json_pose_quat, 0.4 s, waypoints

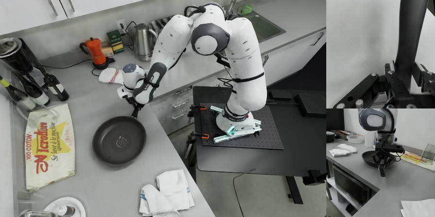R 556 -87 299, 1 0 -100, -95 31 -1, 27. Camera 359 527 1218, 3 -56 -83, -100 -5 0
{"arm": {"position": [0.556, -0.087, 0.299], "rotation": [0.005, -0.586, 0.810, -0.002], "gripper": 0.027}}

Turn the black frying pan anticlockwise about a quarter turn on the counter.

{"arm": {"position": [0.593, -0.087, 0.295], "rotation": [-0.002, -0.653, 0.758, 0.000], "gripper": 0.000}}
